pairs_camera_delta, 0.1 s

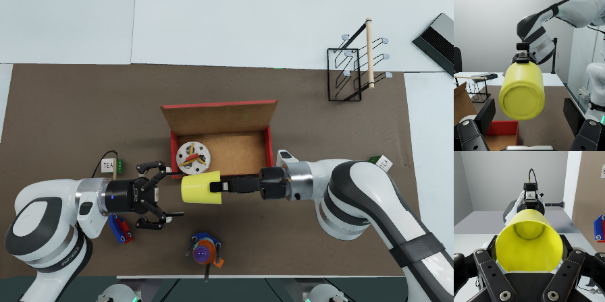R -34 83 524, -100 6 -4, -3 15 99, 77. L -98 97 523, 100 -4 3, 4 99 -14, 88. Camera 882, 2 -15 -99

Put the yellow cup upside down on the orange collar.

R: grip=-40 | L: position x=+14 y=-9 z=+0 rotation rx=-0.1 ry=+0.1 rz=-1.7 grip=-1
